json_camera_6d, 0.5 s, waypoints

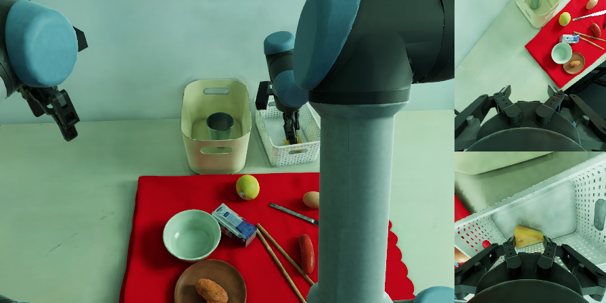R 190 -49 1070, 24 70 67, 20 -71 68, 60. L -296 -49 651, -1 67 75, 77 48 -42, 85. Camera 788, 0 -69 -73
{"right": {"position": [0.190, -0.049, 1.070], "rotation": [-0.951, 0.031, 0.309, 0.196, -0.711, 0.675], "gripper": 0.060}, "left": {"position": [-0.296, -0.049, 0.651], "rotation": [0.638, -0.571, 0.517, 0.770, 0.480, -0.420], "gripper": 0.085}}

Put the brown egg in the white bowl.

{"right": {"position": [0.192, -0.055, 1.061], "rotation": [-0.949, 0.024, 0.314, 0.204, -0.712, 0.672], "gripper": 0.078}, "left": {"position": [-0.296, -0.049, 0.651], "rotation": [0.638, -0.571, 0.517, 0.770, 0.480, -0.420], "gripper": 0.085}}
